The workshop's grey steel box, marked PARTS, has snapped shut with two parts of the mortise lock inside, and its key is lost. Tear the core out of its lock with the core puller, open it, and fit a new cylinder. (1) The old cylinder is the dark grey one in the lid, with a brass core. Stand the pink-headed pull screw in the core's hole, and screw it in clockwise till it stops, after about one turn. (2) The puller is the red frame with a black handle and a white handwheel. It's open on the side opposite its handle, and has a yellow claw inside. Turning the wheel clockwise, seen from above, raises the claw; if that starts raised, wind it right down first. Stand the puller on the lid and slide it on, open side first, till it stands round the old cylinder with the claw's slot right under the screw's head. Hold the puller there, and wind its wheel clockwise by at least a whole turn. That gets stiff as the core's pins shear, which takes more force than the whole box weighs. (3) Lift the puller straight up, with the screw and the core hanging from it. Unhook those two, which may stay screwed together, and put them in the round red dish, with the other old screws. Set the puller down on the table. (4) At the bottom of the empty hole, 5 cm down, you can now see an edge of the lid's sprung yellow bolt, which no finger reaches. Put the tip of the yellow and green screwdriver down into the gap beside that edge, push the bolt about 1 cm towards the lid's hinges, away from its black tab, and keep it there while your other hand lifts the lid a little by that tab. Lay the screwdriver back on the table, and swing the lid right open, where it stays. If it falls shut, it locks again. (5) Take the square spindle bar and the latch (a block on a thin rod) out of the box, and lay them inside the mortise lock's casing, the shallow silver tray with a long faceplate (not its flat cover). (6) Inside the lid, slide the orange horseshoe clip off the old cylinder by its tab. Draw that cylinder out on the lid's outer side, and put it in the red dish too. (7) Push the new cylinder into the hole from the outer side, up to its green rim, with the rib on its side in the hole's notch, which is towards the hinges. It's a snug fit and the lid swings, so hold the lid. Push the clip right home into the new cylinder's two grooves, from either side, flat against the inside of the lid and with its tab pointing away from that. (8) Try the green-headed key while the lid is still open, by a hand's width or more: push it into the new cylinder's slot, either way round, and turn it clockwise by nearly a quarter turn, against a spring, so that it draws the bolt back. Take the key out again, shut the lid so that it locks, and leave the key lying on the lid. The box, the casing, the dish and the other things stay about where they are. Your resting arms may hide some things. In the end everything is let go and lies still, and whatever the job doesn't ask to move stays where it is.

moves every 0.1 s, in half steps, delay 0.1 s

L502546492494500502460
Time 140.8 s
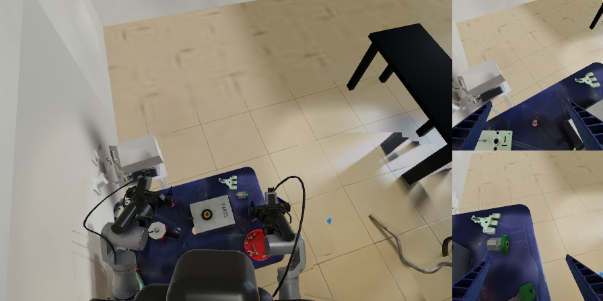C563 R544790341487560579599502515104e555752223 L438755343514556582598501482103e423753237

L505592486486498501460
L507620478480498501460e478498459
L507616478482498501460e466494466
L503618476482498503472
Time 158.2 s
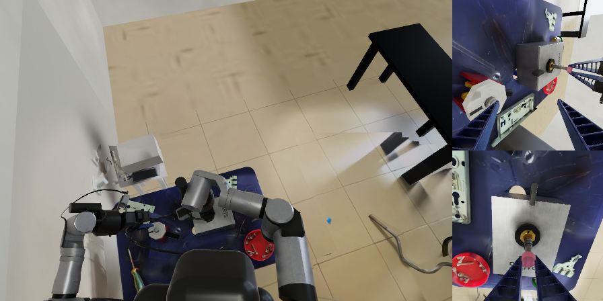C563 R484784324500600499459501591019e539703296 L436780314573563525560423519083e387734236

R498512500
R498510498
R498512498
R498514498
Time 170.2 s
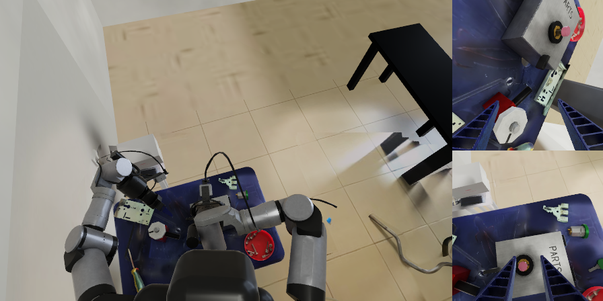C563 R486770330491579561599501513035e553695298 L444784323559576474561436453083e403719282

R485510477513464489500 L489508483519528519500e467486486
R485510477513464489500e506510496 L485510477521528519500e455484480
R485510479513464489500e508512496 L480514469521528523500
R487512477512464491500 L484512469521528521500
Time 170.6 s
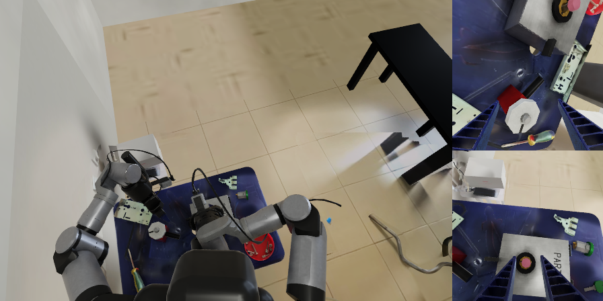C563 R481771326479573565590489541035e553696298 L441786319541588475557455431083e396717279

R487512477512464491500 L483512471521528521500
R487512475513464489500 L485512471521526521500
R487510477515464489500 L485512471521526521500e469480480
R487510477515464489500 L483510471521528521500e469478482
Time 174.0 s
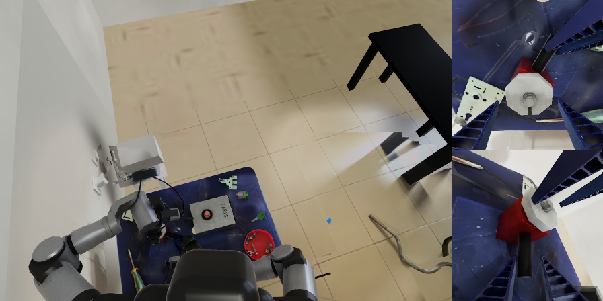C563 R448807304428541556514430570035e553741268 L432795307501600501531501405083e385713269

R494508502 L498510500
R496506504 L500510498
R494504506 L500512498
R490504505e495510486 L500516498500498500500
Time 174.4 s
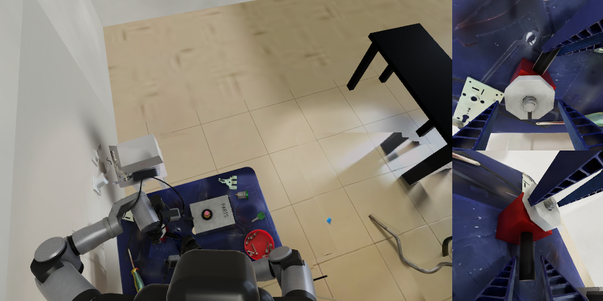C563 R447809305428541556515430570035e551742266 L432797307501600501532500405083e385714269

R490504505e495510486 L500516500
R496504504 L500510498
L498504498
hold
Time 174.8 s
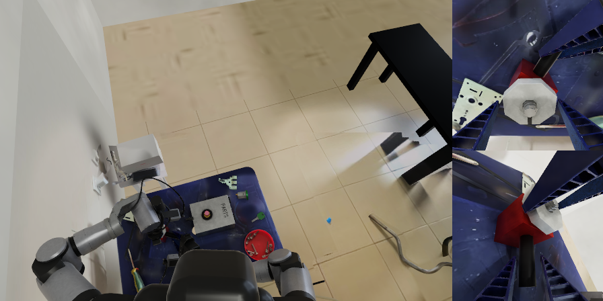C563 R446809306428541556515430570035e550743265 L432799307501600501533501406083e385715269

hold
hold
R498500500500500500464 L500502498500500500460
R498500500500500500464 L500500500500500500460
R500500500500500500478 L500500500500500500460
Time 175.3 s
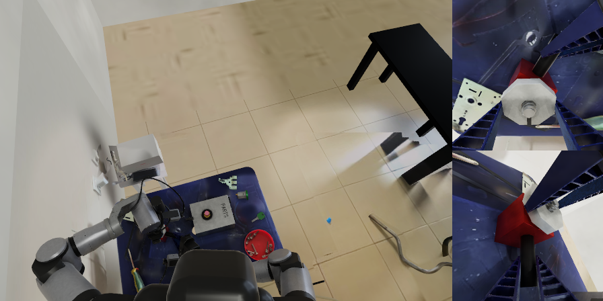C563 R446809306428541556515430570021e550743265 L432800307501600501533501406069e385715269

R500500498500500500480 L500500500500500500460
R500500498500500500480 L500500500500500500460
R500500500500500500480 L500500500500500500460
hold
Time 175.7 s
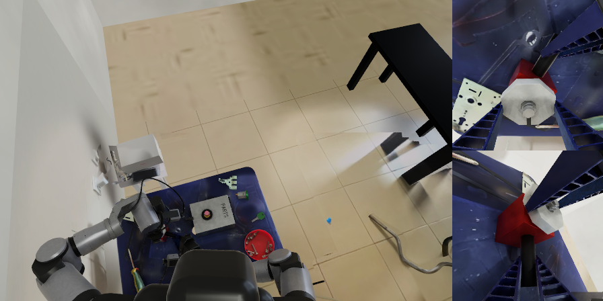C563 R446809306428541556515430570021e550743265 L432800307501600501533501406068e385715269

hold
L500500500500454500490
L500500500500408500490
L500500500500394498490
L500500500500394498490
L500500500498394500490
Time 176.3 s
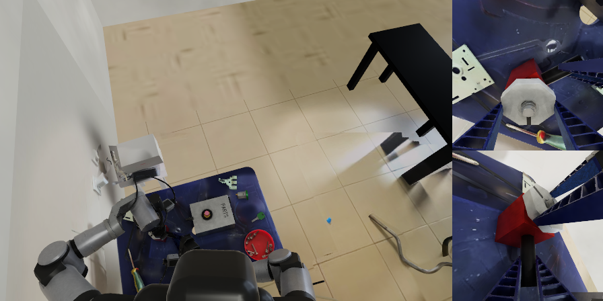C563 R446809306428541556515430570021e550743265 L432800308501600502583500444068e386718267

L500500500498394500490
L500500500500394500490
L500500500500394500490
L500500500500394500490
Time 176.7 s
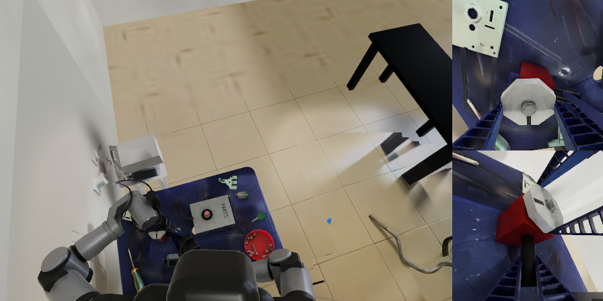C563 R446809306428541556515430570020e550743265 L432800308499600501598500520068e388723264

L500500500500394498490
L500500500500394500490
L500500500500394500490
Re502506490 L498500500500394500490e503516480
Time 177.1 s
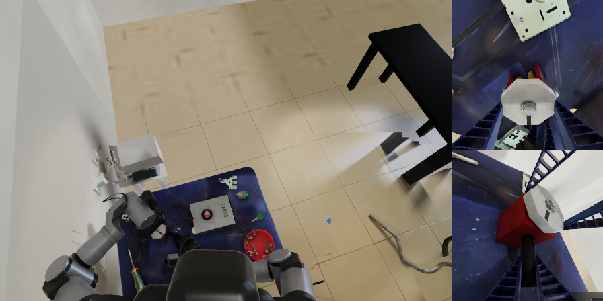C563 R446809306428541556515430570020e550743265 L432800309499600500554500584068e389729259

Re502506490 L498500498500394500490e501512480
L498500500500396500490
L498500500500394500490
L500500500500394500490
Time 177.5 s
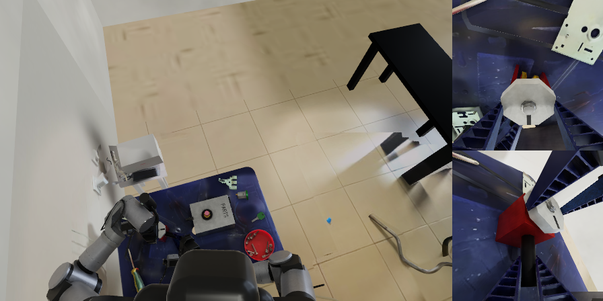C563 R446810306428541556515430570020e551744264 L431800309499600499477500597068e391733255

L500500500500394500490e515520483
L498500500500440500490e502504492
L498500500500488500490
hold
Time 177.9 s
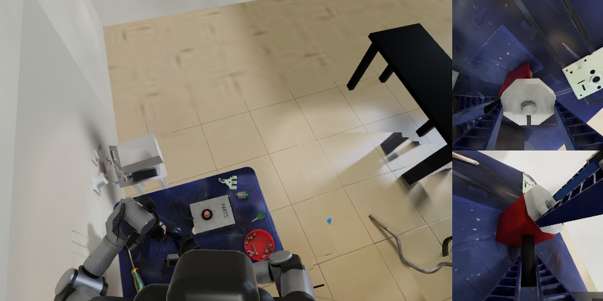C563 R446809306428541556515430570020e551744264 L431800309500600499429501570068e394737252

hold
L500500498500500500517
L500500498500500500517
L500500500500500500515
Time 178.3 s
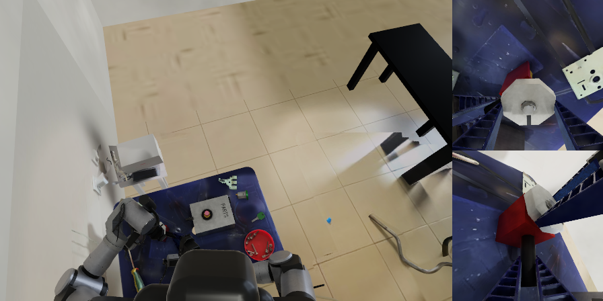C563 R446809306428541556515430570020e551744264 L431800308500600499429501571075e394737252

hold
hold
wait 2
L500500500500544500500
L500500500500590500500
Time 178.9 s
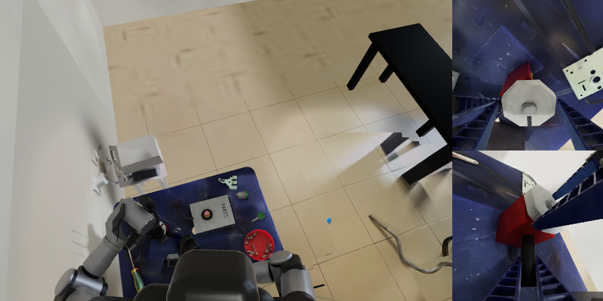C563 R446809306428541556515430570020e551744264 L431800308500600499434501575083e394736253

L498500502502602502500
L498500500502602500500e468454530
L500500500500604500500e474454531
L496500502500604502500
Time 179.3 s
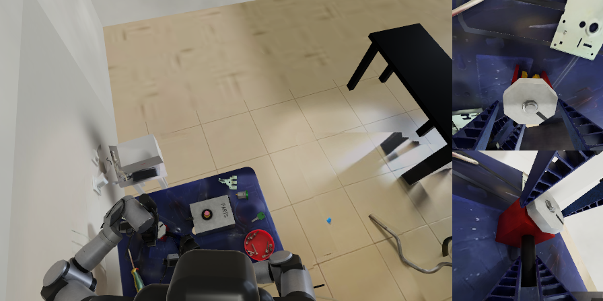C563 R446809306428541556515430570020e551744264 L431800309500600500503500600083e388728257

L500500500500604502500
L498500500500604502500
L502500500500604500500
L500500502500602500500
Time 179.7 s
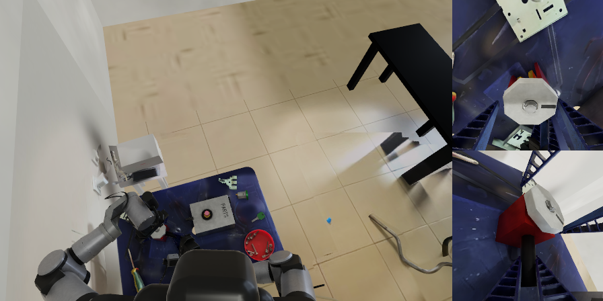C563 R446809306428541556515430570020e551744264 L432800309499600501573500568083e386722263

L500500500500602500500
L500500500500604500500
L500500500500558500500
L500500500500512502500
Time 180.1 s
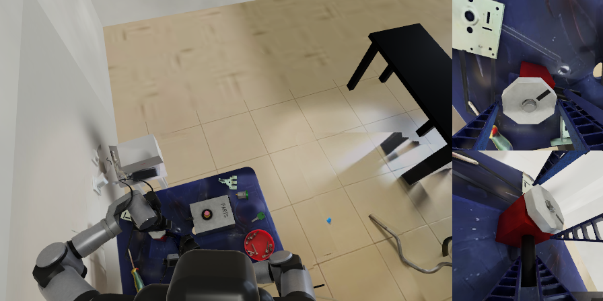C563 R446809306428541556515430570020e551744264 L432800308500600501600499503083e385718267

hold
hold
L502502498500500500460
L502502498500500500460
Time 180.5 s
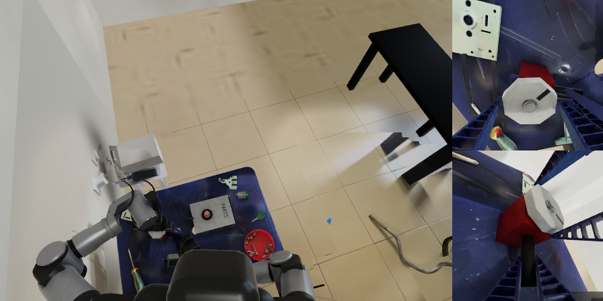C563 R446809306428541556515430570020e551744264 L432800308500600501600500501077e386717267

L500500500500502500460
L498500500500500500460
L500500500500500500460
L500500500500500500460
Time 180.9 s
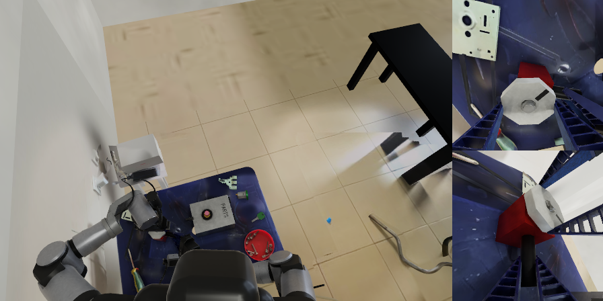C563 R446809306428541556515430570020e551744264 L432800308500600501600500500068e386718267

L498500500
L498500500
L498500500500456500490
L500500500500414500490
L500502500500400500490
L498502500500400500490
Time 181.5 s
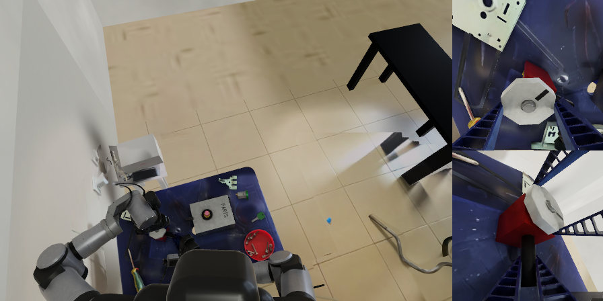C563 R446809306428541556515430570020e551744264 L432800309499600501591500541068e386719265

L498500498500400500490
L498500498500400500490
L498500500500402500490
L498500500500402500490
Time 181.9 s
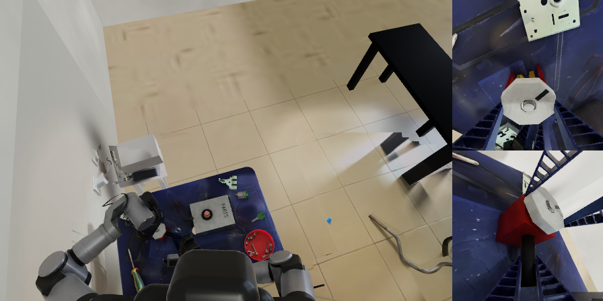C563 R446809306428541556515430570020e551744264 L432800309499600500539500592068e387724261

L498500498500400500490
L498500498500400500490
L498500498500430500490
L498502498500458500490
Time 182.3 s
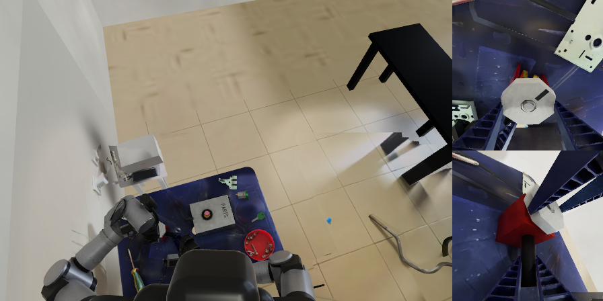C563 R446809306428541556514430570020e551744264 L431800309499600500470500595068e389729257

L498500498500466500490
L498500498500466500490e492490500
L498500498500468500490e488486503
L498500498500470500490
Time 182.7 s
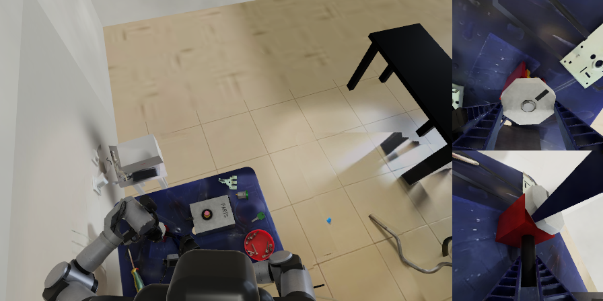C563 R446809306428541556514430570020e551744264 L431800309499600499445500584068e389731255

L500500500500500500490
L500500500500500500490
L500500498500494500490
hold
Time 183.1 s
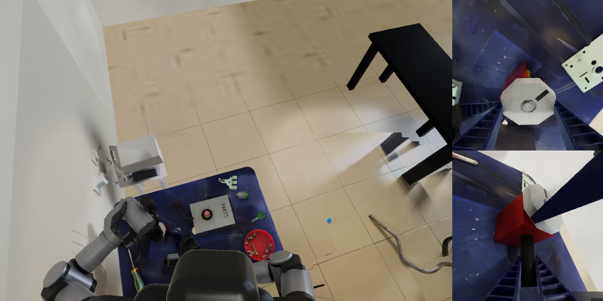C563 R446809306428541556515430570021e551744264 L431800308499600499440500580068e388730256

hold
hold
hold
L500500500500498500517
L500500500500498500517
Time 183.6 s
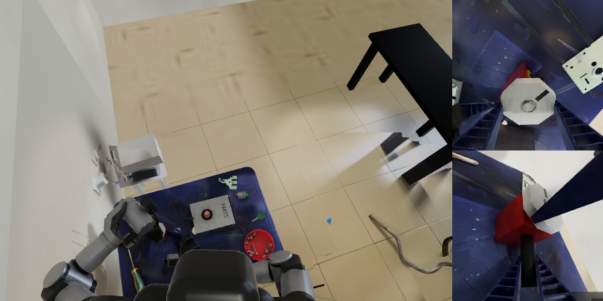C563 R446809306428541556515430570021e551744264 L431800308499600499439500579068e388730255

L500500500500500500515
hold
hold
hold
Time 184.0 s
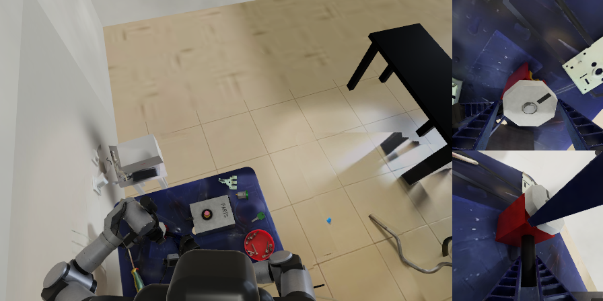C563 R446809306428541556515430570020e551744264 L431800308499600499439500579083e388730256

hold
L500474500
L500448500
R500486498 L498430508
R500472498 L496426510e473448529
R496470500 L496442510e473444529
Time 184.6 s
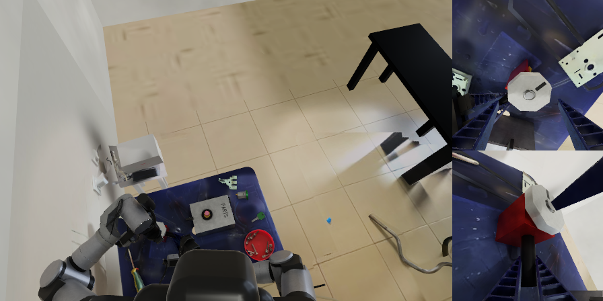C563 R446808306428541556514430570020e551744264 L430790308500600498439501579083e387726258

R496458508502498502490 L493428512
R499444514502496504490 L494406510
R505424524502496506490 L497408522502502500500
R509416526502494508490 L507428520502504500500e490442536
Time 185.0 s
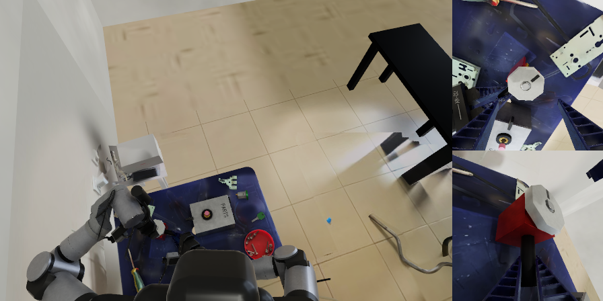C563 R447800307427541555514430570020e555741268 L429774309499600498439501580083e383716264

R527426527504498506490e549474516 L517460517502506500500e494448532
R545444522504502504490e556480503 L519482517502508502500
R547462516502506502490 L522496507500506500500
R551464517502506502490 L522496509500506500500e505476520
